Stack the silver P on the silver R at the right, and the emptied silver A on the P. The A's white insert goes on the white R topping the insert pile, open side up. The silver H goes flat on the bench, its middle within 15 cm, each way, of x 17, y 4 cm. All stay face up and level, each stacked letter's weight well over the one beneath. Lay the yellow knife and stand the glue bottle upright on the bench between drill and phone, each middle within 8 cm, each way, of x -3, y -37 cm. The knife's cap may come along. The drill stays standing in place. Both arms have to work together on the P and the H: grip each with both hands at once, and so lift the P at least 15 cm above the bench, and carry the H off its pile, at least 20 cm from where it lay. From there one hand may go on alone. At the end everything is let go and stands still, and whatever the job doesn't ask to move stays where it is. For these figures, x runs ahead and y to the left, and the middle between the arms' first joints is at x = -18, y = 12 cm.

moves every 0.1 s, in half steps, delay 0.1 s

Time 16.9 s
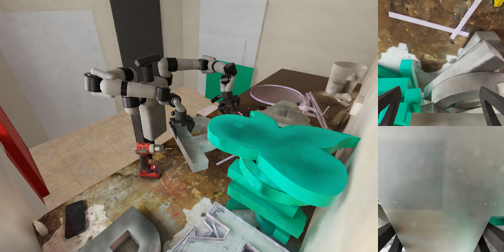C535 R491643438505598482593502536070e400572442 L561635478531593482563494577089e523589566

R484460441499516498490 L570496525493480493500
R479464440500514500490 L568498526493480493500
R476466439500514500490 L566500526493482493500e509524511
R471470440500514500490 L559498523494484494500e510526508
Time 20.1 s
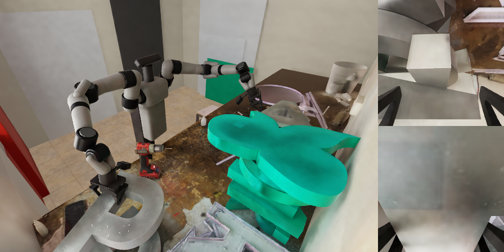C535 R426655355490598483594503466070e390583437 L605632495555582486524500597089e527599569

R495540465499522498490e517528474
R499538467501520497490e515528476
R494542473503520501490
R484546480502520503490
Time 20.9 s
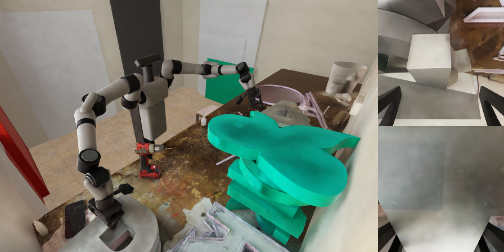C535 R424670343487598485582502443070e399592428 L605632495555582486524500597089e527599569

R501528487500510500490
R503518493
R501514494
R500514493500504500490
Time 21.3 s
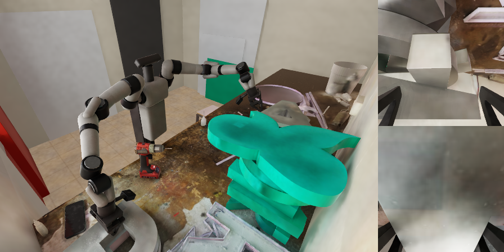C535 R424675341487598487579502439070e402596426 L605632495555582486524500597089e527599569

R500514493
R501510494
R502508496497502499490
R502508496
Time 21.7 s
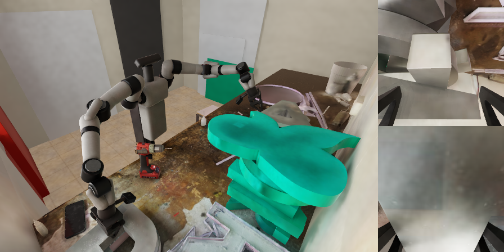C535 R424677340486598487578503437070e403598426 L605632495555582486524500597089e527599569

R501512497
R501512497
R501508497
R499502496
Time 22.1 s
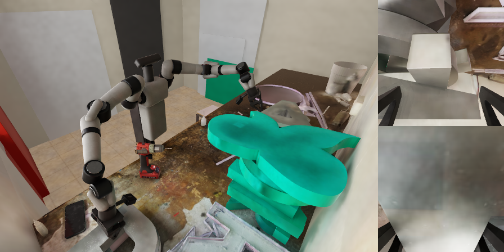C535 R424679340486598487577503437070e403598425 L605632495555582486524500597089e527599569

R501498494
R501498494
hold
hold
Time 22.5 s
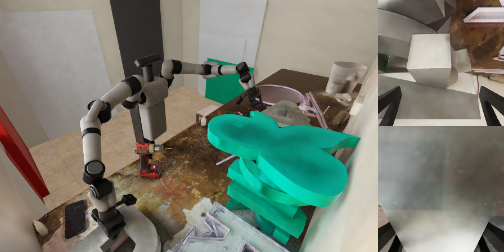C535 R424679340486598487577502437070e404599425 L605632495555582486524500597089e527599569

hold
hold
hold
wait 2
R498500501501502502490 L495500496500498500489
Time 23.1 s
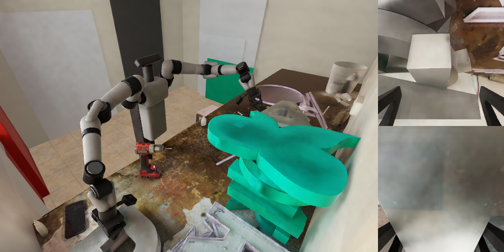C535 R425679340486598486577502437070e404599425 L605632495555582486524500597089e527599569

L489500495500498500489
R496498501503504501490 L488500496502498499494
R496498501 L486504500
R497500502504502502490 L489504505504496499500
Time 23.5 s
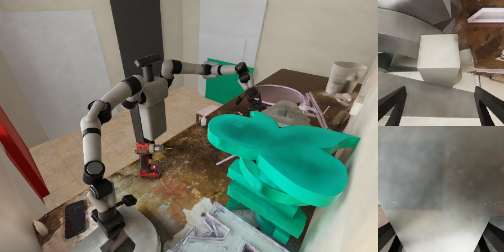C535 R425679339487598486577501436070e404599425 L603632492556582485525501597078e527599569

R496502505 L489504505504494499500
R498500504504502502490 L488506501
R498502504 L488506501
L491506501503496501500
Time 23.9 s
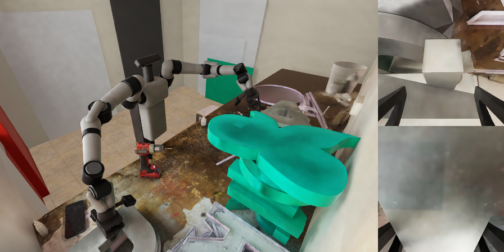C535 R424679339485598488576503435070e405599425 L601632492556582487523500597078e527599570

R498500501502502503490 L495512503
L499516503
R497500499 L500516500
L503516501
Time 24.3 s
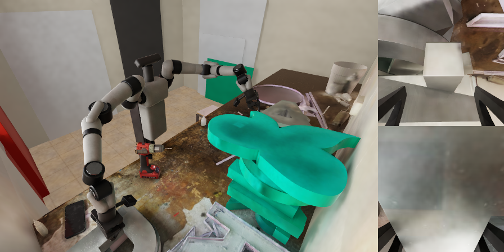C535 R424679340484598489575505434070e405599425 L601634492556582488521500598078e527600570

R497500499503502501490 L503516501
R497502499 L502516499
R498504501 L503516498
R497504502 L506516498
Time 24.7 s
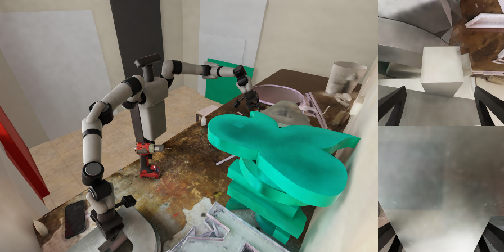C535 R423679339484598490575505434070e406600424 L602636492556582489521499598078e527601570

R498504501501502502490 L506514498
R498504501 L503514498
R498506501 L503514498
R498506501 L503514498
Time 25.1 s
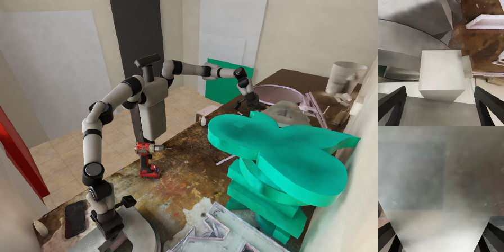C535 R423679339484598490574506433070e406600424 L603638492556582489521499598078e527602569

R497504499503502501490 L504516499
R499504498 L506514498
R499504498 L506514498
R500506500 L506512498
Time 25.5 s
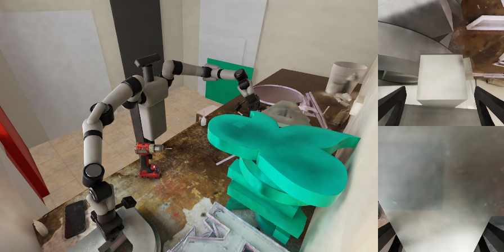C535 R423680339483598491574506433070e407601424 L604641491556582489520499598078e528603568

R499504498 L505510497
R497504499 L506510498
R498506501 L505512497e504516495
R498508501 L505512497e504518495
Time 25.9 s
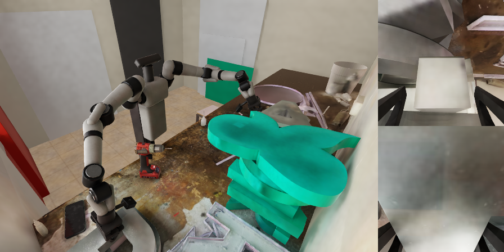C535 R423681339483598491574507433070e407601424 L606643491557582489520499598078e528605567

R499512503 L502516499
R498514501 L502516499
R498516501 L507512503
R500500500 L500500500
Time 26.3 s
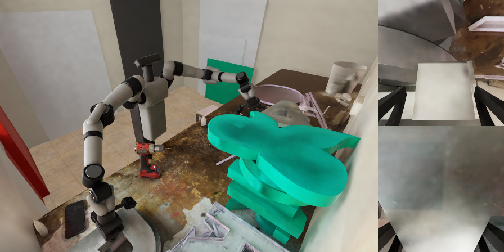C535 R423681339483598491574506433070e407601424 L607645491556582489520499598078e529607566

R500500500 L500500500
hold
R498504501
R498504501
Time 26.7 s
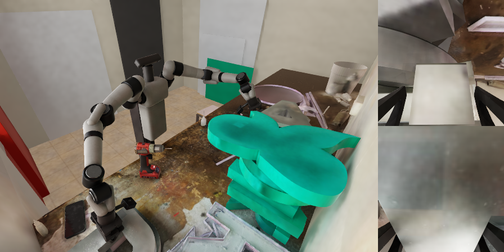C535 R423681339484598491574506433070e407602424 L607646491556582489520499598078e529607566

R498504501
L500498500500500500460
L500498500500500500460
L500500500500500500460
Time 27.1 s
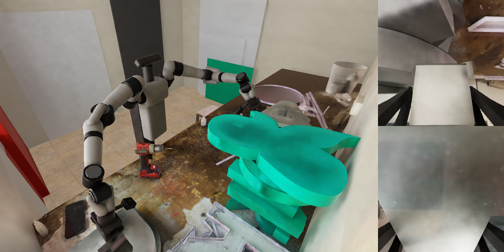C535 R423681339484598491574506433070e407602424 L607646491556582489520499598057e529607566

L499500498500500500460
L499500498500500500460
L499500498500500500460
hold
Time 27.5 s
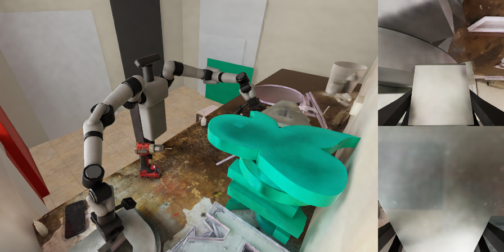C535 R423681339484598491574506433070e407602424 L607646491556582489520499598050e529607566

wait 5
L501500509500504500490
L502500521500510500490
L503500527500514500490
L505500533500514500490
L505500533500514500490
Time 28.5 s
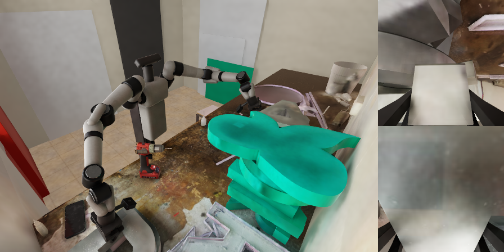C535 R423681339484598491574506433070e407602424 L607646493555582485527499596050e529607568

L507500532500512500490
L506500523500506500490
L506500523500506500490
L507500524500508500490
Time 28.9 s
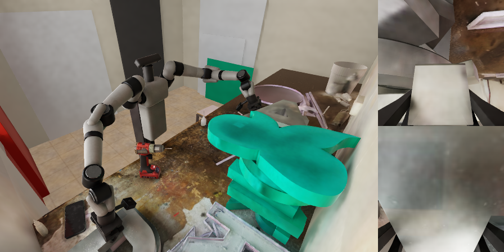C535 R423681339484598491574506433070e407602424 L608646497554582480535499594050e528607570

L505500525500508500490
L506500520
L507500522502502499490
L508500523502504499490
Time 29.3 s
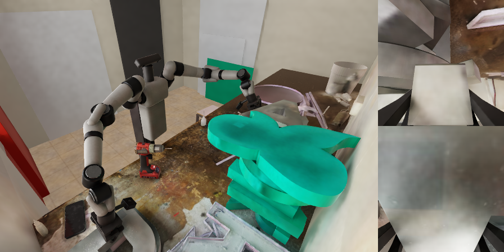C535 R423681339484598491574506433070e407602424 L608646498553582477540499592050e528607572

L508500526500506500490
L507498522
L506498516
L504498514
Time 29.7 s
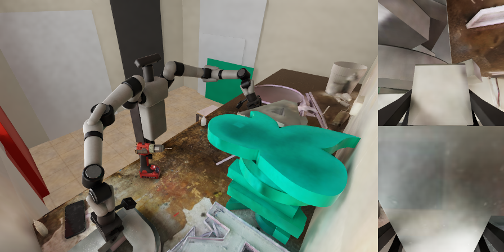C535 R423681339484598491574506433070e407602424 L608646500552582475544499590050e528607573

L503498512
L504498514
L504498509
L504498507
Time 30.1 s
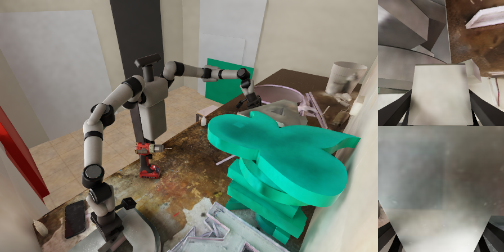C535 R423681339484598491574506433070e407602424 L608646501552582475544499590050e528607573

L504498507
L503498505
L503498505
hold
hold
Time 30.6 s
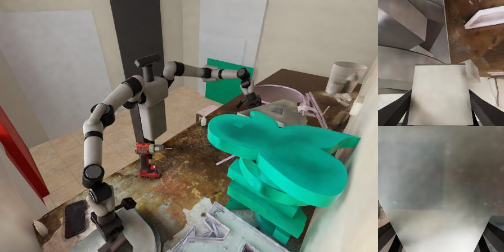C535 R423681339484598491574506433070e407602424 L608646501551582475544499590050e528607573

hold
L500500500502500499538
L500500500502500499538
L500502500500500500533
L496504493500500500513
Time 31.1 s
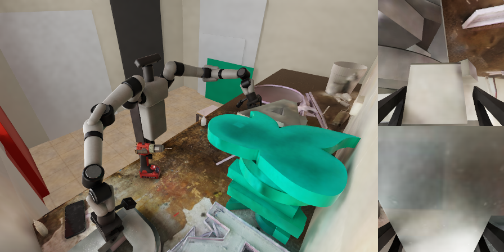C535 R423681339484598491574506433070e407602424 L609645503552582476543499590080e528607574

L497502492
L497502495
L497502495
hold
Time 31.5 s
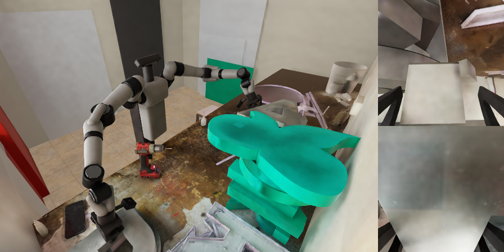C535 R423681339484598491574506433070e407602424 L609645503552582477543498590087e528606574

L498492497
L497482499
L496460501
L493440500
L481440515501500504500
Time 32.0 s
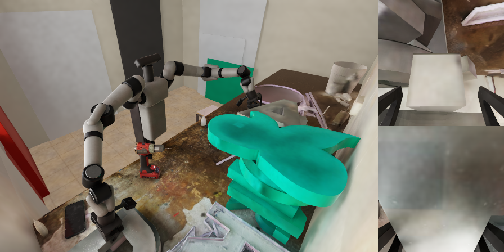C535 R423681339484598491574506433070e407602424 L608641503552582476542499591087e527604574

L469446526501500509500
L464460543503496512500
L460466551503494512500
L455470552504494514500
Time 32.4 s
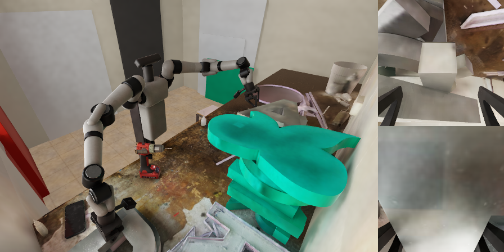C535 R423681339484598491574506433070e407602424 L601631507546586477542502591087e524596577

L454470550503494515500e476468533
L454466543501490516500e474466529
L454468543502484518500
L466466525501476516500
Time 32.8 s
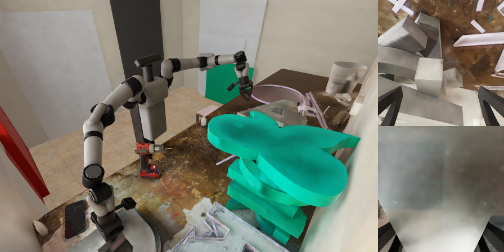C535 R423681339484598491574506433070e407602424 L591627516535592481536505593087e519589583

L481462511499468513500
L496472483498464508500
L511482466497464507500
L520490451496466505500
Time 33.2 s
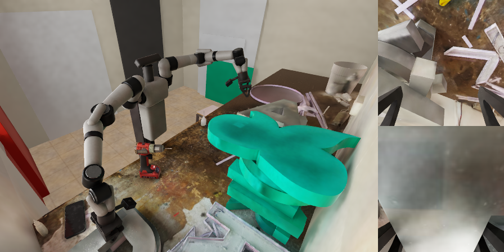C535 R423681339484598491574506433070e407602424 L588621517531594488512508599087e516583583

L522496439497468502500
L523498441497472499500
L524498446496474498500
L524498453496476498500
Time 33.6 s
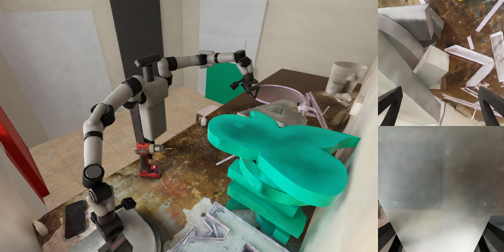C535 R423681339484598491574506433070e407602424 L593620506532594493488512599087e519584575

L520498455498480497500
L519498456498482497500e504492456
L518496459495484496500e500488457
L518492459494486494500
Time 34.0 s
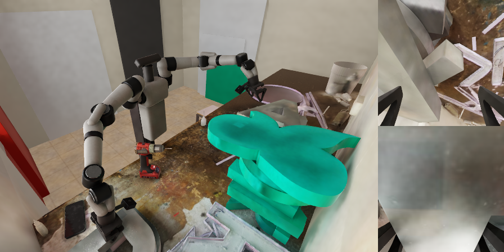C535 R423681339484598491574506433070e407602424 L598620499534594497473513595087e521584567

L516492460494486494500
L515498461494488494500
L514498464494488494500
L514496467492490496500
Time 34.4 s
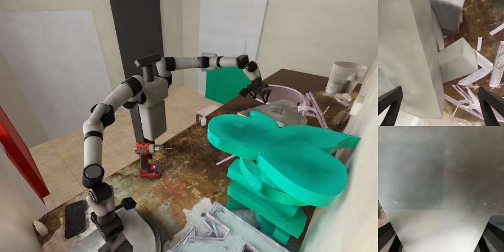C535 R423681339484598491574506433070e407602424 L601620492537593498463517591087e522584561

L512496471492492496500
L510496479495496496500e494490480
L508498483495496496500e492488481
L505494479495496496500
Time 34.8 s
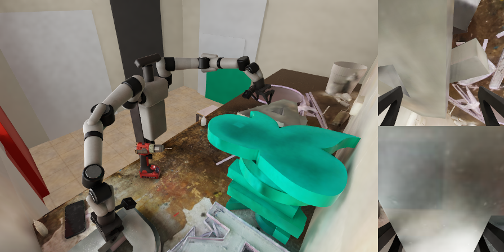C535 R423681339484598491574506433070e407602424 L604620489539592498458520588087e522584556

L504494478495498496500
L504496481495498496500
L505498487495496496500
L507498486495496496500
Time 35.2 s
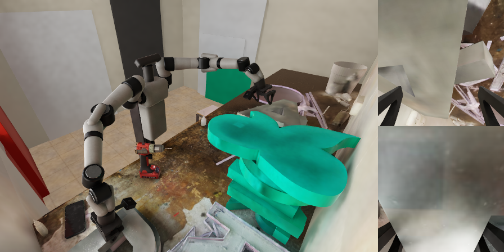C535 R423681339484598491574506433070e407602424 L604619486541591496455523586087e522583554

L505498487
L503498491
L502500496
L502500496
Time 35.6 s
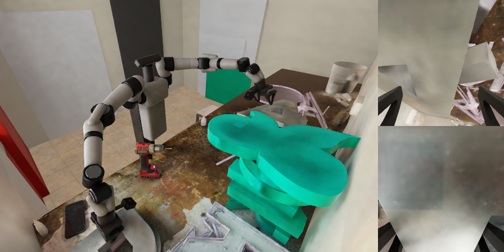C535 R423681339484598491574506433070e407602424 L605619485541591496454524586087e522584553

L502498496e495492496
Le495492496
L499496498
L498498494
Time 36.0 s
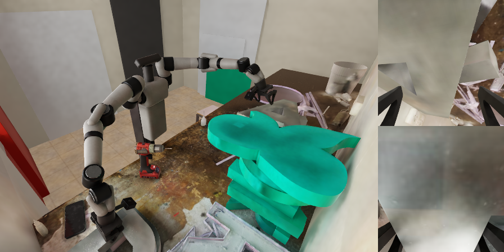C535 R423681339484598491574506433070e407602424 L605619485542591496454525585087e521583553

hold
hold
hold
hold
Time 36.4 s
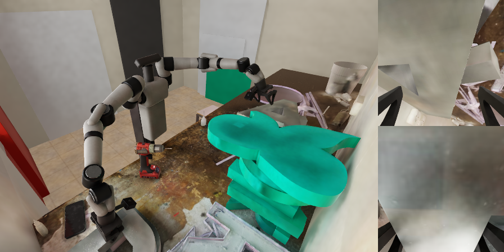C535 R423681339484598491574506433070e407602424 L605619484542590495455526585087e521583553

hold
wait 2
L502506499503502501500
L503510498
L503510498504502502500
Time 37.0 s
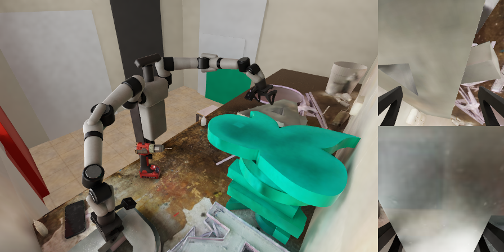C535 R423681339484598491574506433070e407602424 L606619484542591496455525585087e521583552

L506512498
L506514498
L504514499502502503500
L503514501
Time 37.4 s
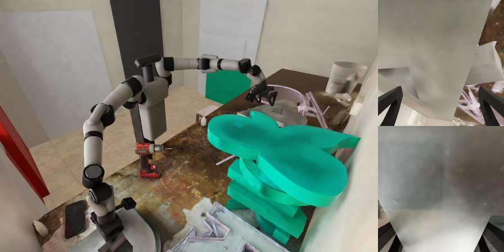C535 R423681339484598491574506433070e407602424 L606621483541591496455524586087e522584550

L504514502
L504514502e498498489
L506514501e497498488
L504514499
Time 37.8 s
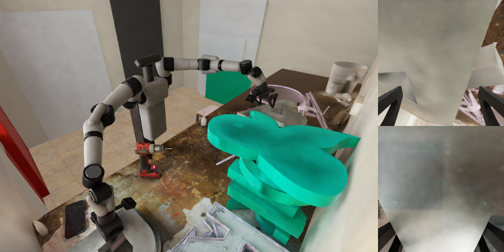C535 R423681339484598491574506433070e407602424 L608624484540591497455523586087e522584549

L504508495
L505510497
L506512501
L506514501
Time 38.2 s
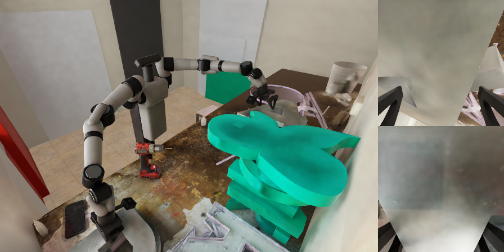C535 R423681339484598491574506433070e407602424 L608625483541591496455523587087e522585548

L506514501
L507514500
L506512498
L504512499
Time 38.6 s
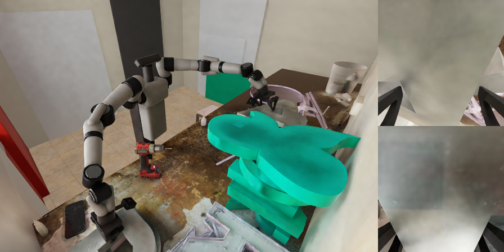C535 R423681339484598491574506433070e407602424 L609628483541591497455523587087e522586547

L504514499
L506514501
L507514500
L507514500
